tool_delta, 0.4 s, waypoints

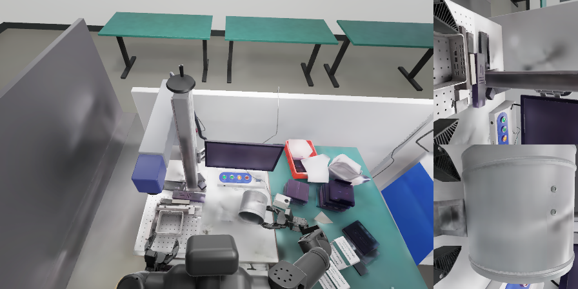R 289 1289 512, -85 38 38, 41 0 91, 88. L -227 1132 344, 17 29 94, 98 -1 -17, 108. Camera 1323, 1 77 63, 100 -2 0

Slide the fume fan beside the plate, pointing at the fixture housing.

R499500528500501501499
